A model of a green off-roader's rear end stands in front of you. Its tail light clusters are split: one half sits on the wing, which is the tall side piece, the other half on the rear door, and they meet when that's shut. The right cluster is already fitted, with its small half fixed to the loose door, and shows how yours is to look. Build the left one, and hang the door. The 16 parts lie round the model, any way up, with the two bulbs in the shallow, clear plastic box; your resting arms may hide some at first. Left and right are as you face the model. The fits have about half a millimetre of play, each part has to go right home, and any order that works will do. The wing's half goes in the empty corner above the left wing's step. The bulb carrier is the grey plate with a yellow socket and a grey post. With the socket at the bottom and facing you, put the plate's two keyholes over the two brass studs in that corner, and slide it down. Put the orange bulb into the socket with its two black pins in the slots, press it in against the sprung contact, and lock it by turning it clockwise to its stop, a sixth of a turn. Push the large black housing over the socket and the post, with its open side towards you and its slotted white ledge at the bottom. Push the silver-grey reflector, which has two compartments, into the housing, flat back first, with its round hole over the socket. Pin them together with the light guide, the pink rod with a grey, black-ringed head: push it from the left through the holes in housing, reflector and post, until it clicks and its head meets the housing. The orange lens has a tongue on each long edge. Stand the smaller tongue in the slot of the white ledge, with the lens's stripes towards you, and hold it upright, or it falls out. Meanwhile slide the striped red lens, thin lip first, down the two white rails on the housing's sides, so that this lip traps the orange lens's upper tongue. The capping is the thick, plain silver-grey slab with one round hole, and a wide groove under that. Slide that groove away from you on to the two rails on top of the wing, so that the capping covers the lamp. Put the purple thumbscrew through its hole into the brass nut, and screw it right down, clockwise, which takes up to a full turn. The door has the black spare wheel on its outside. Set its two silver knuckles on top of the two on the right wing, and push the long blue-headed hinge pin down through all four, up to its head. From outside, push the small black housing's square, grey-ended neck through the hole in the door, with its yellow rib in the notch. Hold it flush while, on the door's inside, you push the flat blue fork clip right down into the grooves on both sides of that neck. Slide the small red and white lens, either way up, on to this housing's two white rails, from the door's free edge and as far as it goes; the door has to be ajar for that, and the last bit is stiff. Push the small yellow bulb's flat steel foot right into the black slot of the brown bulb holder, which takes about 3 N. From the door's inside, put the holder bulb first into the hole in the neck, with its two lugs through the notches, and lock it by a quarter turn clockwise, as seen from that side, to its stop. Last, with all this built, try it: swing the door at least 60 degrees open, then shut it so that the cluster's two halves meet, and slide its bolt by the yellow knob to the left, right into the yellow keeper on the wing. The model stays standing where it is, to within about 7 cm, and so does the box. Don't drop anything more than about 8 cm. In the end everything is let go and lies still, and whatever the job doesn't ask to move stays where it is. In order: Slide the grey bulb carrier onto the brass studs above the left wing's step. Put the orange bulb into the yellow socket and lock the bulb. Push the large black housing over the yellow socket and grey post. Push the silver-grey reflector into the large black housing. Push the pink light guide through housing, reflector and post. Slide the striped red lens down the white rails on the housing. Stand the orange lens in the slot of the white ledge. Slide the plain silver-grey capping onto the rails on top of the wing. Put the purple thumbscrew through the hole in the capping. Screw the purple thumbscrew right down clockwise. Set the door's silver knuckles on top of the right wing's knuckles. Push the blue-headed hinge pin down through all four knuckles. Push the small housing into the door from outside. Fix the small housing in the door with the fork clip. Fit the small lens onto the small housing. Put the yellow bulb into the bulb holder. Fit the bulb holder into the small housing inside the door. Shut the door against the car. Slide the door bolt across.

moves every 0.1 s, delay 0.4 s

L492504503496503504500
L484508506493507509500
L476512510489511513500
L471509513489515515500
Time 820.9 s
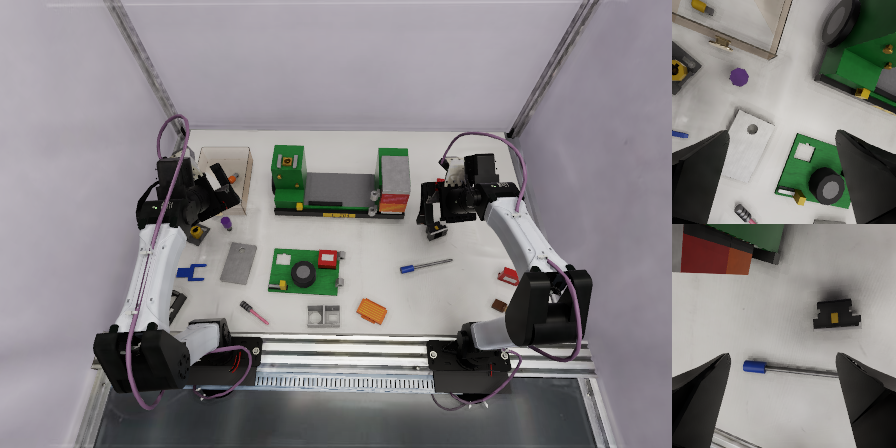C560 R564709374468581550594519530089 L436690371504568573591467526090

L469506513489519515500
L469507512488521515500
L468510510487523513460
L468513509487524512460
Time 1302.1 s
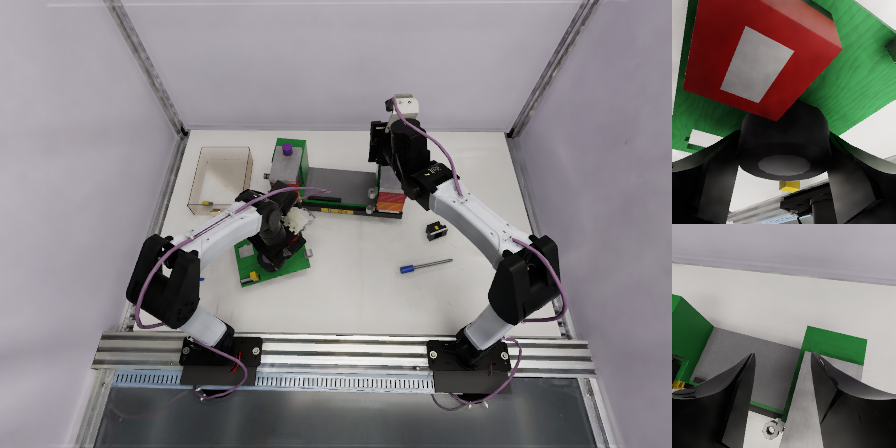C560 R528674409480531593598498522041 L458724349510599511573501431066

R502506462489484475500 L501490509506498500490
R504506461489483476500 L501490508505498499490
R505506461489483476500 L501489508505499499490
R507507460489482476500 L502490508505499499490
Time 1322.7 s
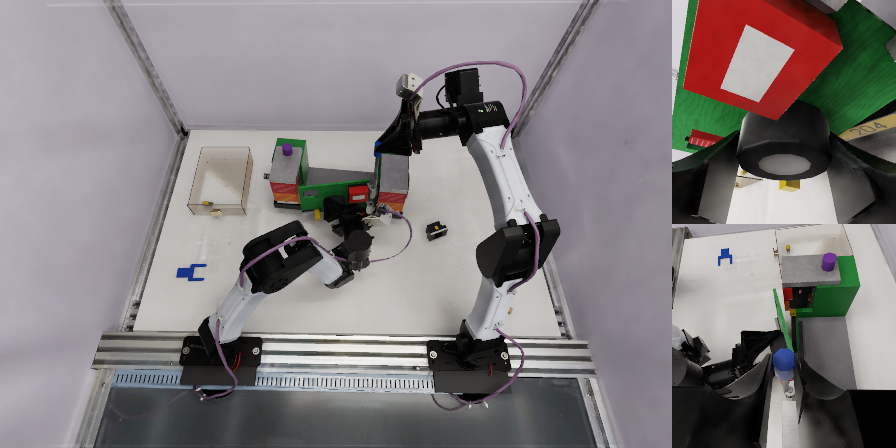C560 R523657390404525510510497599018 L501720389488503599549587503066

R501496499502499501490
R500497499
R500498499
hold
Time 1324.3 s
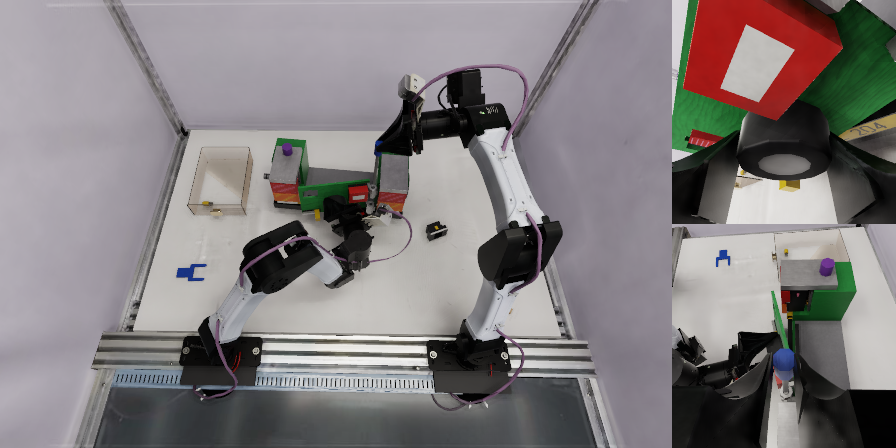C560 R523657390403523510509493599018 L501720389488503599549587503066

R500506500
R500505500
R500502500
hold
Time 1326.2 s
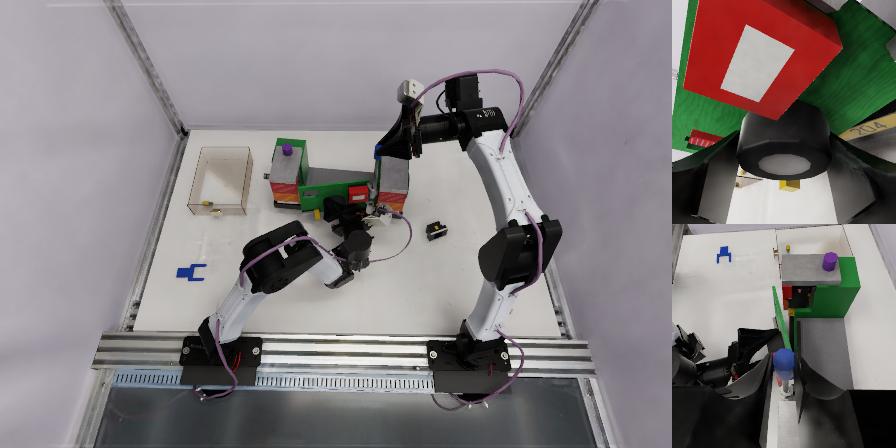C560 R523660390403523509508494599018 L501720389488503599549587503066

R499502500
hold
hold
hold
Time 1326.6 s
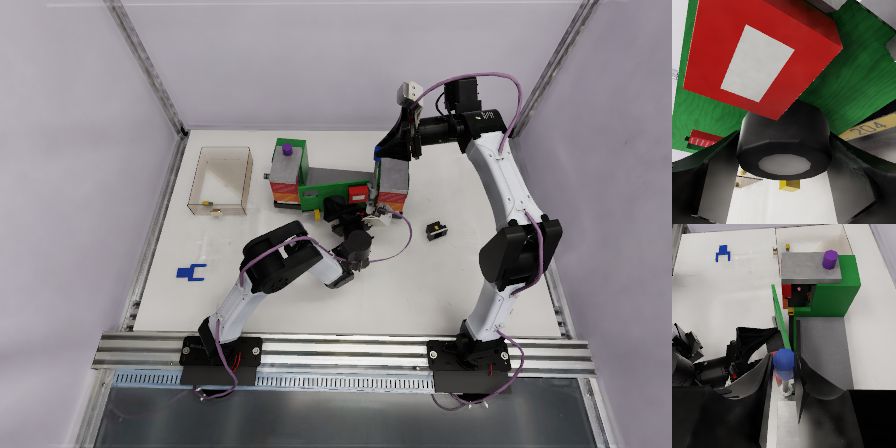C560 R523661390403523509508493599018 L501720389488503599549587503066

hold
R500505500
R500509500
R500511500
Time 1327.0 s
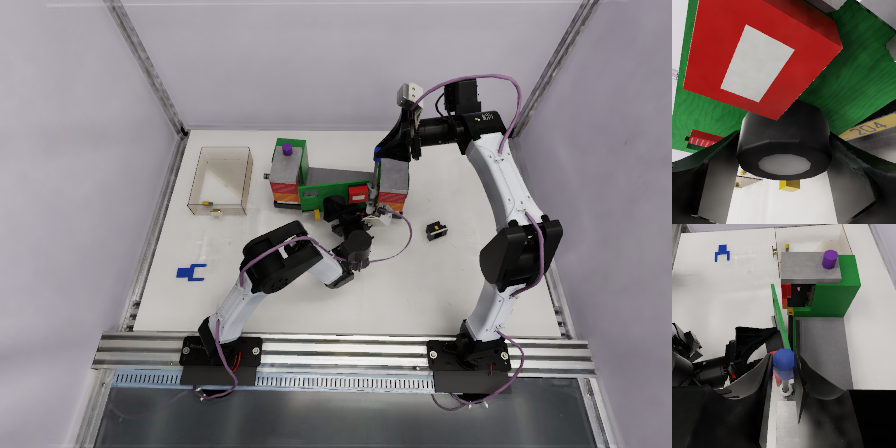C560 R523662390403523509508493599018 L501720389488503599549587503066

R500509501
R500508501
R500508501
R500509501
R500510501
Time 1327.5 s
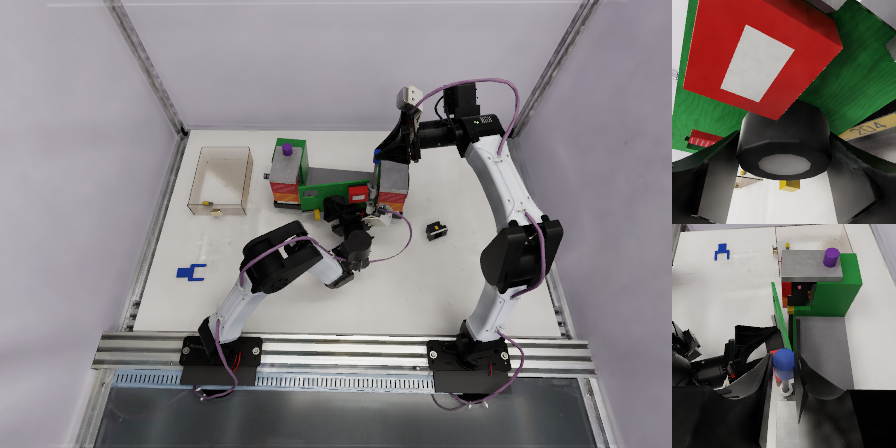C560 R523664390403523509508493599018 L501720389488503599549587503066

R500507501
R500504501
hold
hold
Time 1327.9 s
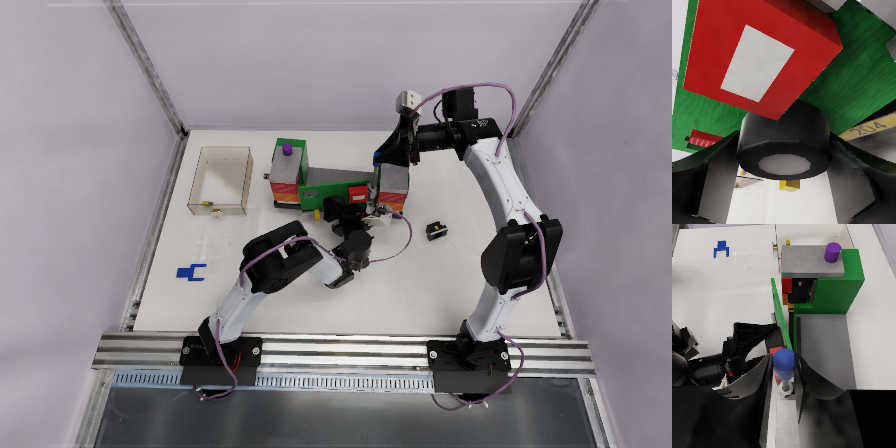C560 R523666390403523509507493599018 L501720389488503599549587503066

hold
R500510500
R500519500
R500526501
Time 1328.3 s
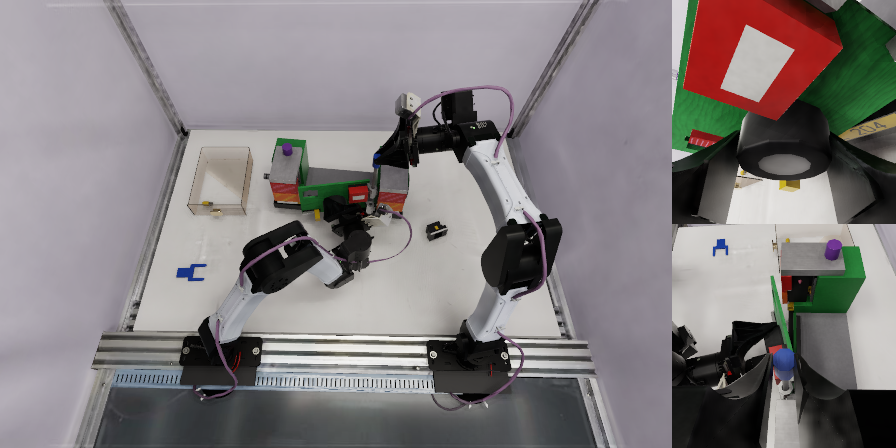C560 R523668390403523509507493599018 L501720389488503599549587503066

R500529502
R499530502
R499530502
R499527501
R499522501
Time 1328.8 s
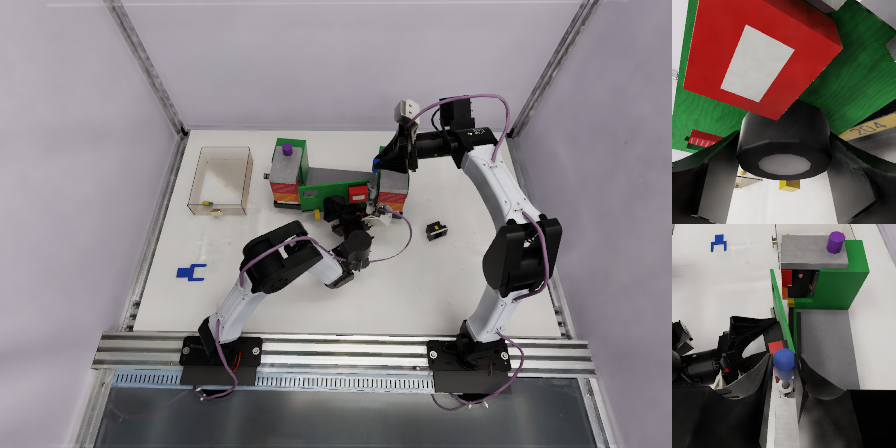C560 R523674390403523509507492599018 L501720389488503599549587503066

R499518501
R500513501
R500517501
R499520501
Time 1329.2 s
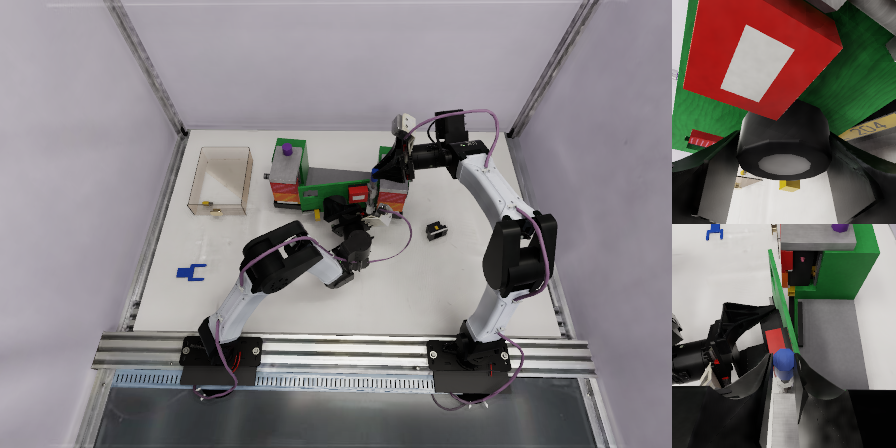C560 R523682390403523509507492599018 L501720389488503599549587503066

R499523501
R499526501498500498490
R500528501497500498490
R500531501497500497490
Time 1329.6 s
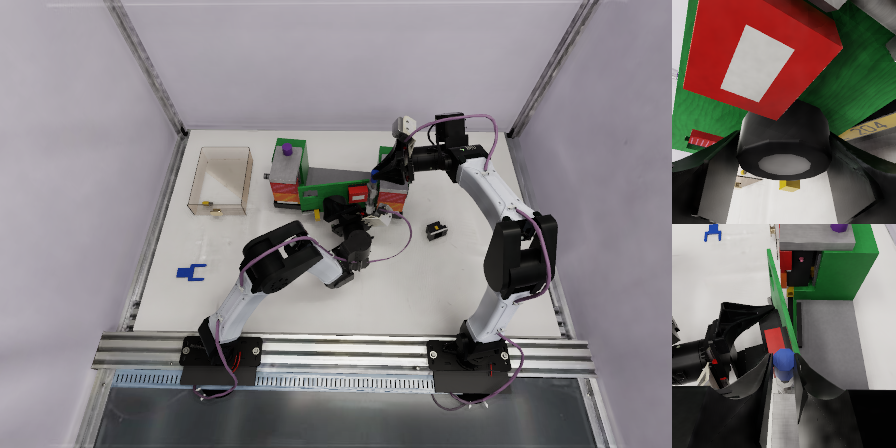C560 R523683390403521510508491599018 L501720389488503599549587503066

R500531502496501496490
R500531502496501495490
R501531502495502495490
R501531502495502495490
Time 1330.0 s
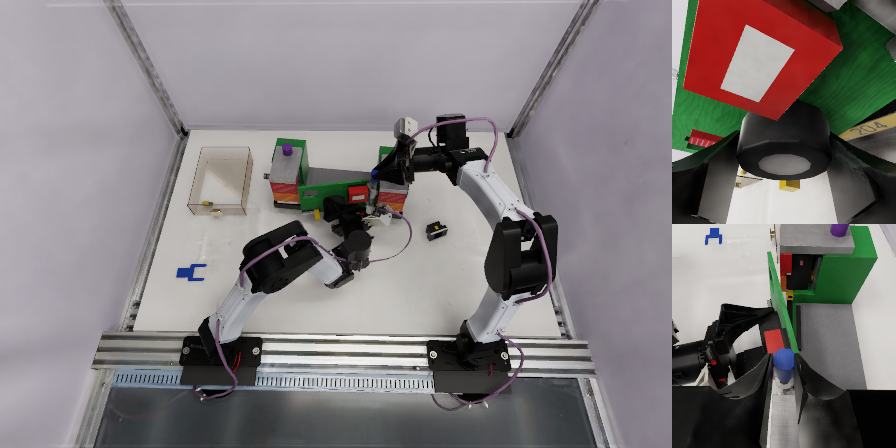C560 R523682390402518509507490599018 L501720389488503599549587503066

R501531502495502495490
R501531502495502495490
R501531502495502495490
R501531502495502495490
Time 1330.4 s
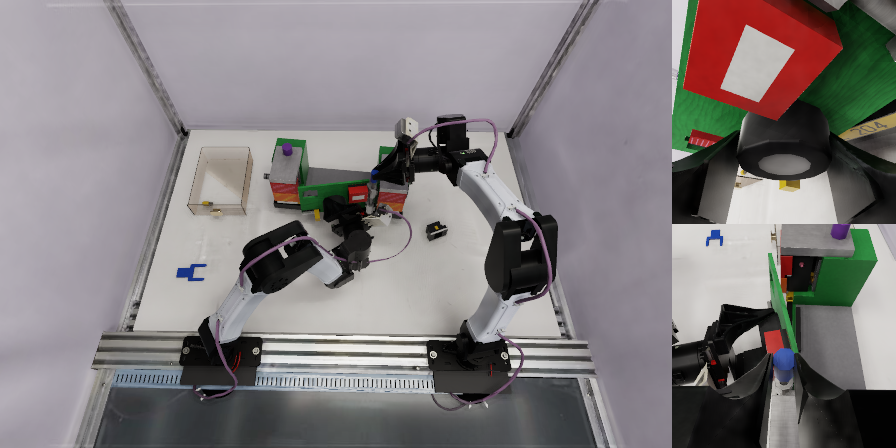C560 R523682390402518509507489599018 L501720389488503599549587503066

R501531502495502494490
R501531502495502494490
R501531502495502494490
R501530502495502494490
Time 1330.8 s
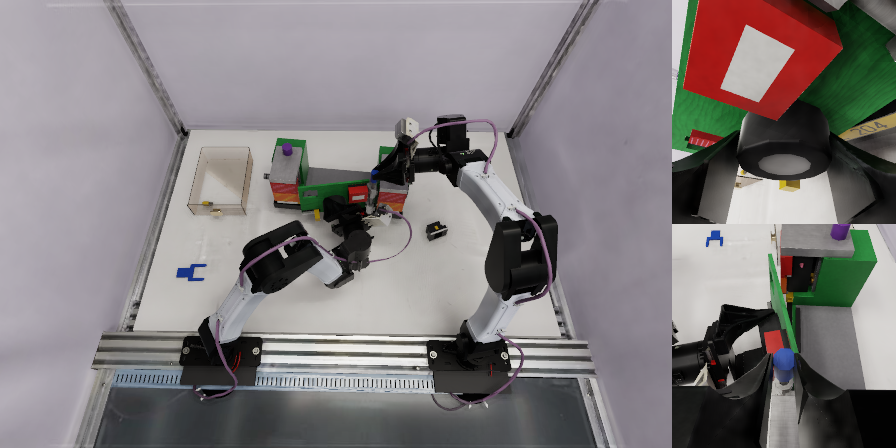C560 R523682390402517509507489599018 L501720389488503599549587503066

R501529501495502495490
R501529501495502495490
R501529501495502495490
R501528501494502495490
R501527501494502495490
R501526501494502495490
R501526501494502495490
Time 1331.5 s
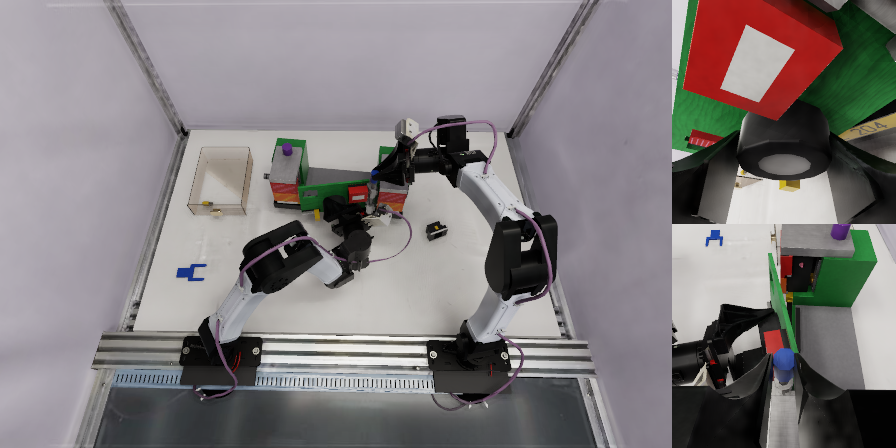C560 R523683390402517509507488599018 L501720389488503599549587503066

R501526501494502495490
R501526501494502495490
R501526501494502495490
R501526501494502495490
R501526501494502495490
R501526501494502495490
R501526501494502495490
R500500500500500500490
hold
hold
R500502501
R500501501
R500500500
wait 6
R500498500499500499490
R500497500497501498490
R500495501495501497490
R500493501494501496490
R500493501494501497490
R500493500495500499490
R500493500497500500490
R500493500497500501490
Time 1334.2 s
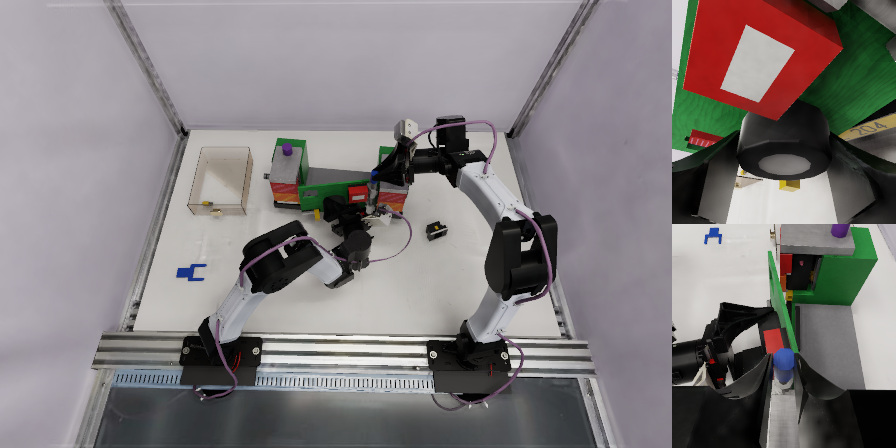C560 R523683390402520509507489599018 L501720389488503599549587503066

R500493500497499501490
R500493500497500501490
R499493500
R499493499
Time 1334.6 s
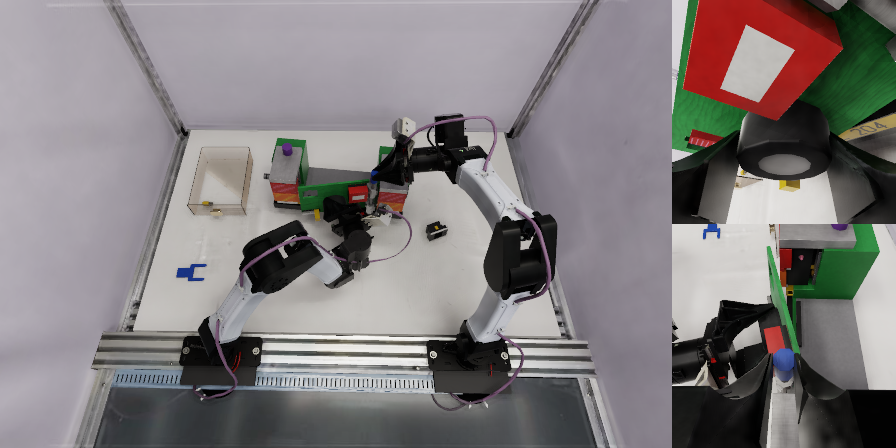C560 R523683390403522510508490599018 L501720389488503599549587503066

R499493499
R499494499
R499495499
R499496499
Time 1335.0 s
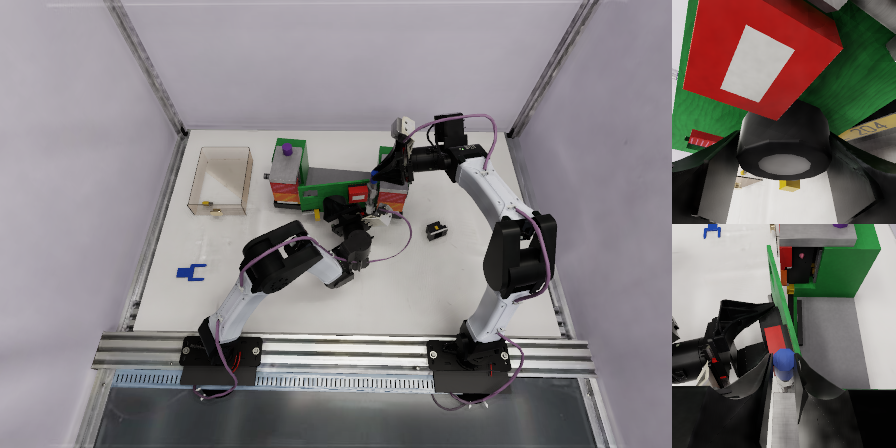C560 R523683390403523510508492599018 L501720389488503599549587503066

R499496499
R499496499
R499497499
R499497499
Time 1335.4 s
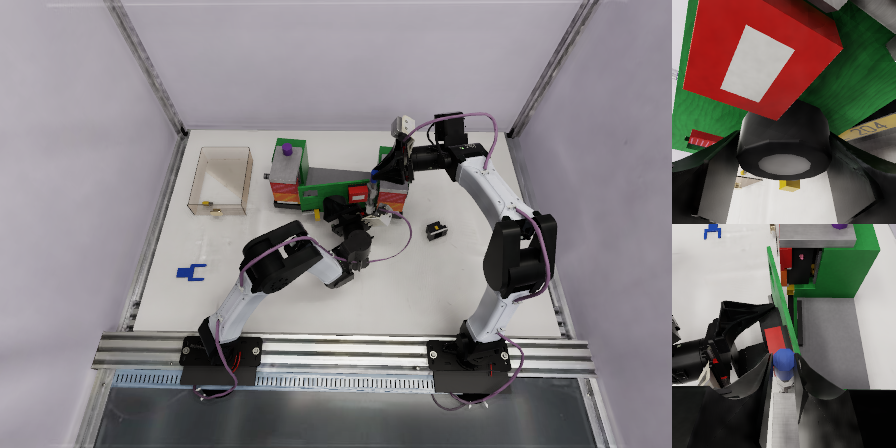C560 R523683390403523510508492599018 L501720389488503599549587503066

R499497499
R499498499
R499498499
R499498499
R499498499
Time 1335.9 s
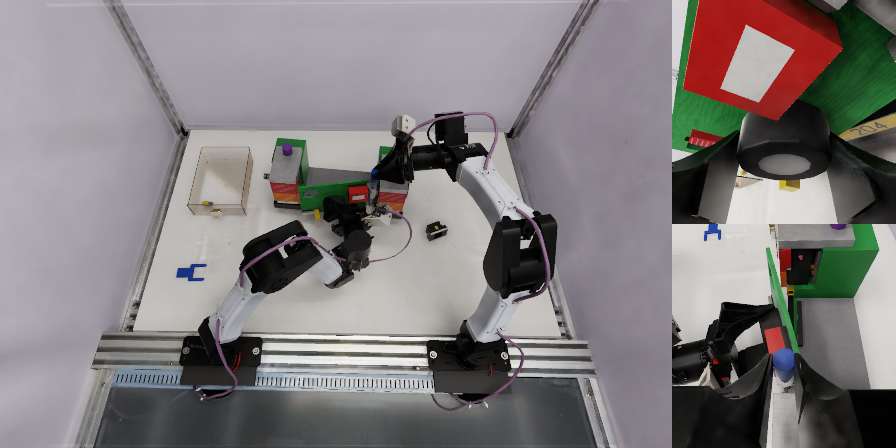C560 R523682390403523510509493599018 L501720389488503599549587503066

R499498499
R499498499
R499498499
R499498499
R499499499
R499506499
R500511500
R500516500
R500517500
R500520501
R501523501
R501526502500501497490
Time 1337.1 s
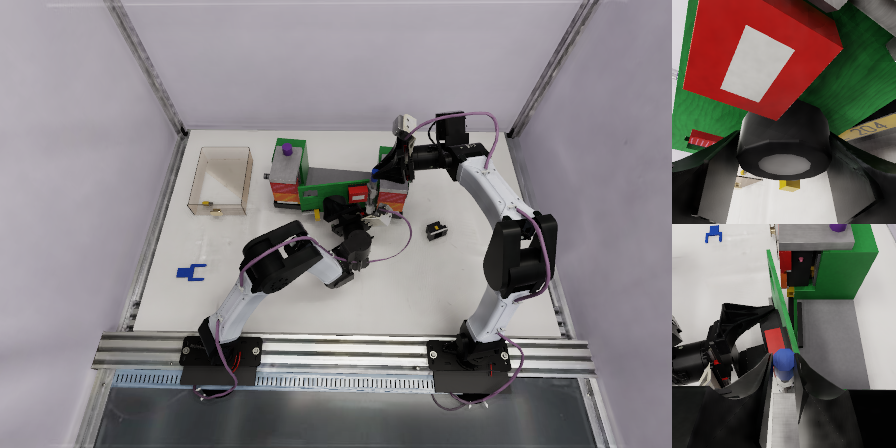C560 R523682390403522510508493599018 L501720389488503599549587503066

R502528502499501497490
R502530502499502496490
R502532502499502496490
R502532502498503495490
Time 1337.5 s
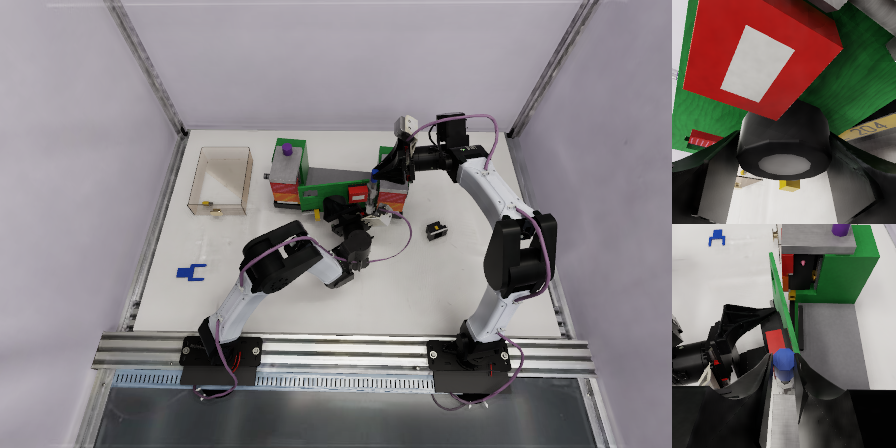C560 R523682390402519508507492599018 L501720389488503599549587503066

R503532503498503495490
R503532503498503494490
R503532503498504494490
R502532503498504494490
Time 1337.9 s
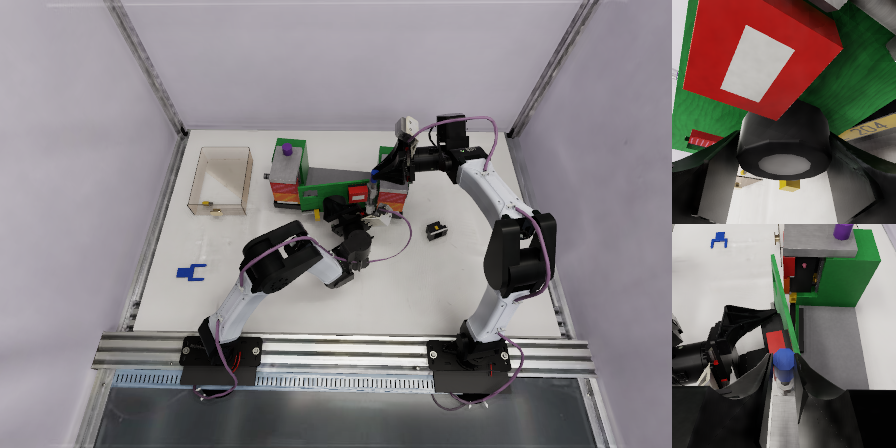C560 R523682390402517507505491599018 L501720389488503599549587503066

R503531503498504494490
R503531503497504493490
R503531503497504492490
R503531503497504492490
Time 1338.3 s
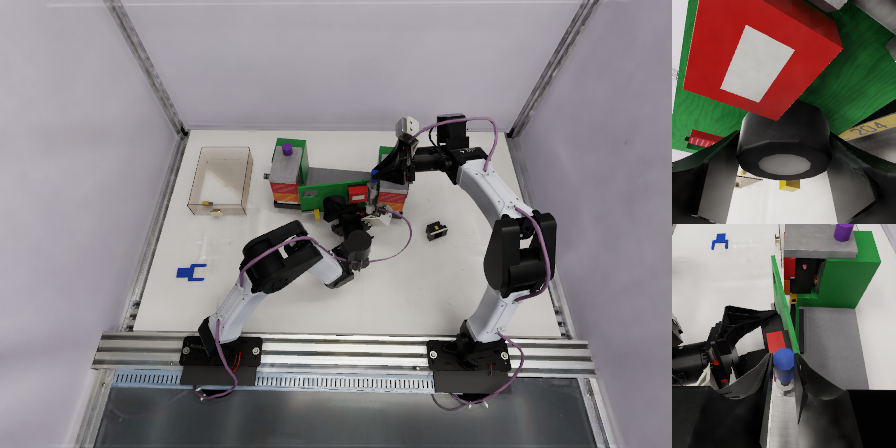C560 R523682390401516506505491599018 L501720389488503599549587503066

R503531503497504492490
R503530503497504492490
R503531503497505492490
R503531503497505492490
R503531503497504492490
R503531503497505492490
R503531503497505492490
R500500500500500500490
hold
